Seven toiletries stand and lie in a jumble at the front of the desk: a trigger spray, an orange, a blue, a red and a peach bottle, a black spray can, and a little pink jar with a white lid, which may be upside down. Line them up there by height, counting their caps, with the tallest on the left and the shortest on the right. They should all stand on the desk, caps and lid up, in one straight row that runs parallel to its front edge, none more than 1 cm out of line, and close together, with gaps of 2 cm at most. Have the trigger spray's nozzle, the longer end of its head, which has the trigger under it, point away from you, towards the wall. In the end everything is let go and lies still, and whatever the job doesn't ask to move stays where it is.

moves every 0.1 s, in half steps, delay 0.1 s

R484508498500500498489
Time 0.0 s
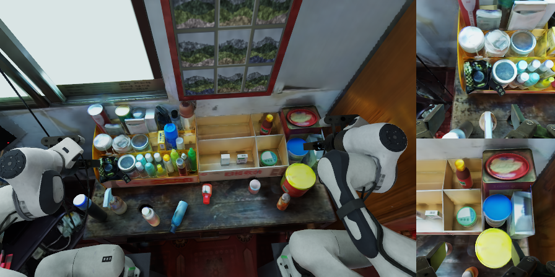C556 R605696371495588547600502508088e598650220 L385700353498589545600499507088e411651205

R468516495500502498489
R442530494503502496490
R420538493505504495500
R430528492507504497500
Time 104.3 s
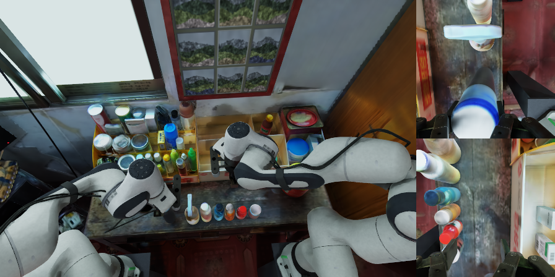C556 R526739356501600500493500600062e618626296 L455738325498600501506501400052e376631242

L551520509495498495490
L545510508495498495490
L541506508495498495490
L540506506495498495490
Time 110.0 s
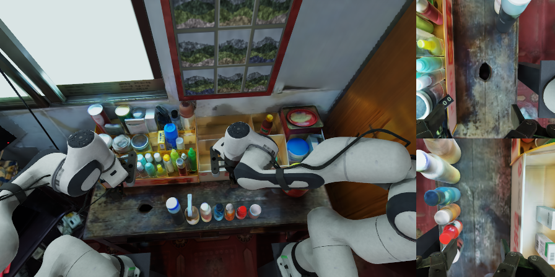C556 R526739356501600500493500600062e618626296 L417723341504600500507500400088e373639227

L459492518499500508500
L465492517501500508500
L469494516501500508500
L474494514499500508500
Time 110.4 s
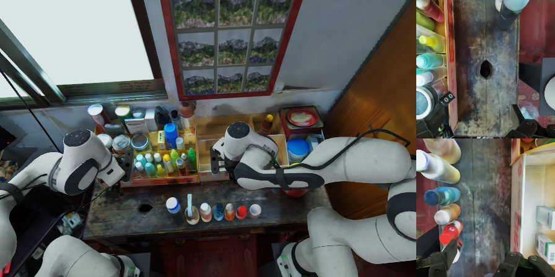C556 R526739356501600500493500600062e618626296 L415722341504600500507500400088e373640227

L476494513499500508500
L476494513499500508500
L476494513499500508500
L482496512499500506500
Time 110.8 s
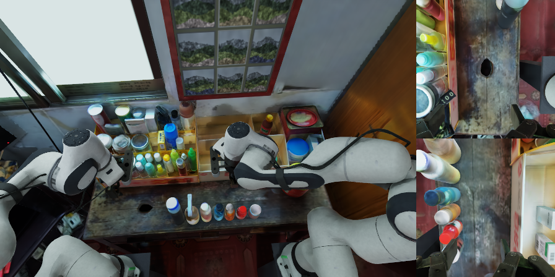C556 R526739356501600500493500600062e618626296 L413722342502600500507500400088e373640227

L491498509
L497502506
L501504504
L503504505
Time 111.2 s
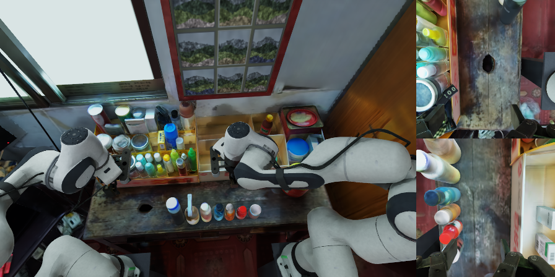C556 R526739356501600500493500600062e618626296 L411721342501600501507501400088e373639227

L504504503
L504502503
hold
hold
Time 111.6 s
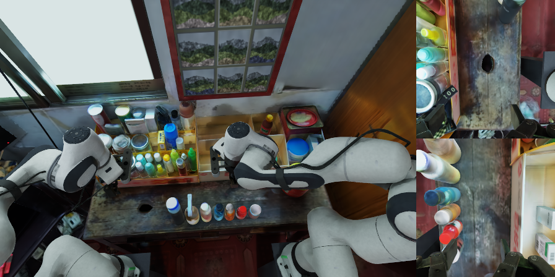C556 R526739356501600500493500600062e618626296 L412722343500600500506500400088e373639229

hold
hold
hold
hold
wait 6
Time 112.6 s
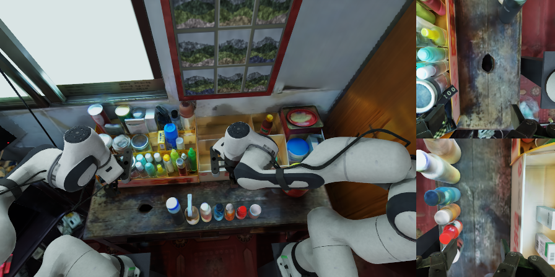C556 R526739356501600500493500600062e618626296 L412722343500600500507500400088e373638229

hold
hold
hold
hold
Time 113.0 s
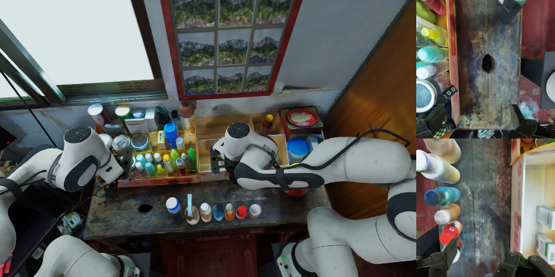C556 R526739356501600500493500600062e618626296 L412722343500600500507500400088e373638229

done
